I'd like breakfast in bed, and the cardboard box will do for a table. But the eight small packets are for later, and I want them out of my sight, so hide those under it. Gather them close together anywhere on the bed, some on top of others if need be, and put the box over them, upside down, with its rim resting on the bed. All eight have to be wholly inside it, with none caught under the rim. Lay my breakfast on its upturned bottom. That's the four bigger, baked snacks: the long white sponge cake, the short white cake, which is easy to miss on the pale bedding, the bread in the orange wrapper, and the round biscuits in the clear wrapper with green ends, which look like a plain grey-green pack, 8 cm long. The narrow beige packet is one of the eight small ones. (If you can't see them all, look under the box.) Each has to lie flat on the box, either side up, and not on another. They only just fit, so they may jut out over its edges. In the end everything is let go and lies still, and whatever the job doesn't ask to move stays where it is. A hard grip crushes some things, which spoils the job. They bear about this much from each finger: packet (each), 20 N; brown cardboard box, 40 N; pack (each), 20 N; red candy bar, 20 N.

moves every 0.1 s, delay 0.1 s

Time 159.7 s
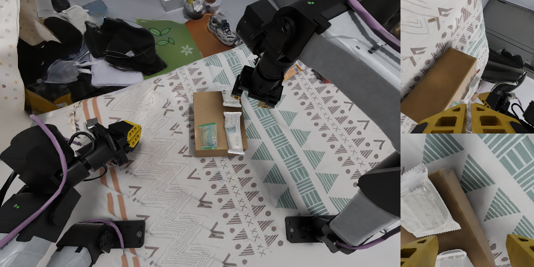C573 R543607311497600506591505459058 L463601286555545571497416555004

R557494556513531507505
R557494556513530507500
R557495557512529506500
R557497560512527505500
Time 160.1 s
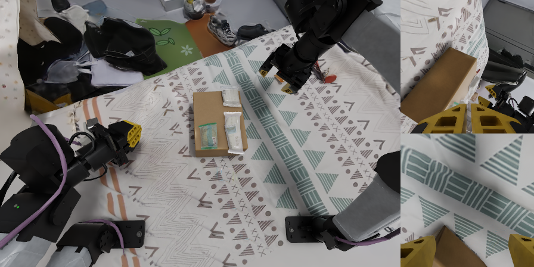C573 R566606329495598519571516432062 L463601286555545571497416555004

R558501563511526505500
R556512558508523504500
R554519554507521503500
R535525536504514503500
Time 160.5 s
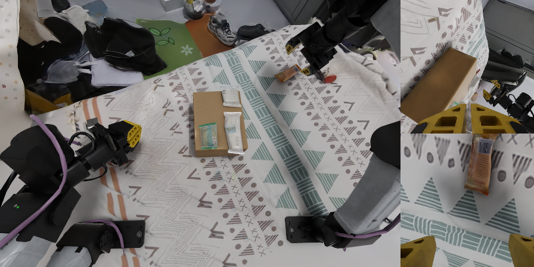C573 R583609345498596527554524420062 L463601286555545571497416555004

R518528521503508502500
R504518510502504502500
R498510508503502501500
R497499509504502501500
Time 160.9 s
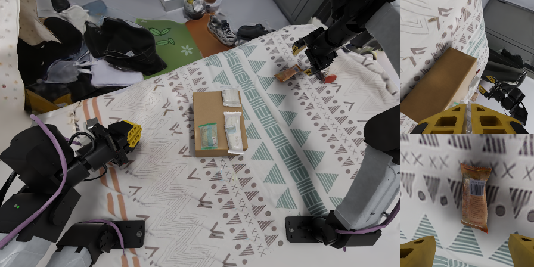C573 R589616349499596527549524416062 L463601286555545571497416555004

R497499507503502501500
R497499504502501501500
R498499504
R498499503
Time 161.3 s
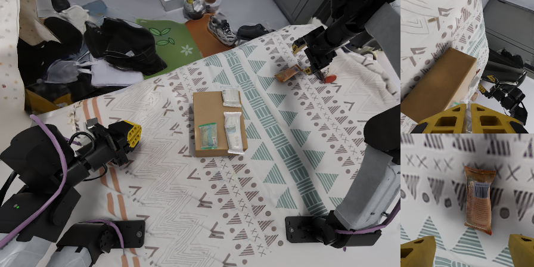C573 R589616350499596529549525416062 L463601286555545571497416555004

R498500502
R498500501
R498500500
R498500500
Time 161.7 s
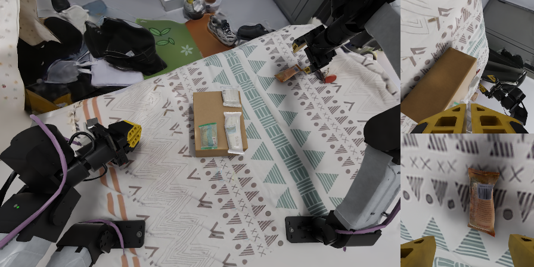C573 R589616351499595530548526416062 L463601286555545571497416555004

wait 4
R500512500498502496500
R501523501495504491500
R503541502493505486500
R505556502491506483500
R508553500493505486500
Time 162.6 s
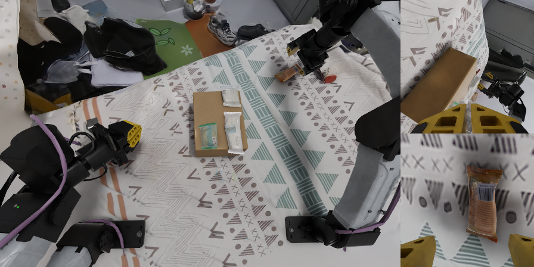C573 R587625351507597524548518414062 L463601286555545571497416555004

R510542501497504490500
R512522501500504493495
R511509503502503495495
R509503504502502496495
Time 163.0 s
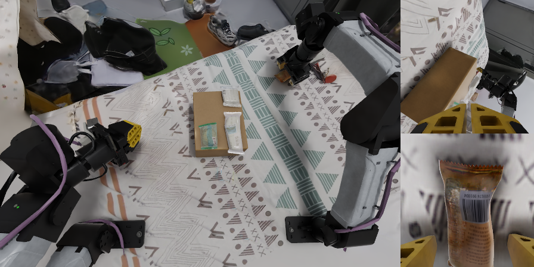C573 R588635351514597521547512413058 L463601286555545571497416555004

R508503501501502497495
R508503499500502497495
R507503498499502497495
R506502498499501498495
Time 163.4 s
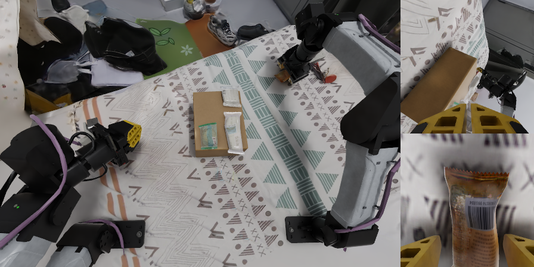C573 R588636351515596522547512413051 L463601286555545571497416555004

R505501499500501498495
R503501499499500499495
R501501499499500500495
R500499499500500500495
